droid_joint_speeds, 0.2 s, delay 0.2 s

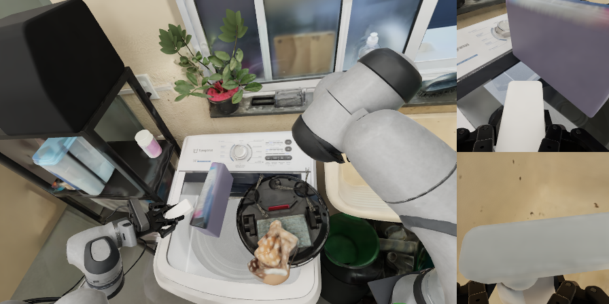R joints 34 58 -46 -129 -52 179 139, 479 -542 111, 9 -62 -78, -99 -14 0, 69. L joints -75 -75 126 -152 32 166 99, 424 292 223, 37 -79 -49, -93 -36 -11, 49. Camera -18 -19 998, 65 8 -76, -16 -96 -23

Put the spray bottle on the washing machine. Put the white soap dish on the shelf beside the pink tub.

[-0.01, -0.02, 0.00, 0.00, -0.01, -0.01, 0.00, 0.67, 0.01, 0.00, 0.00, -0.01, -0.01, -0.01, -0.01, 0.90]
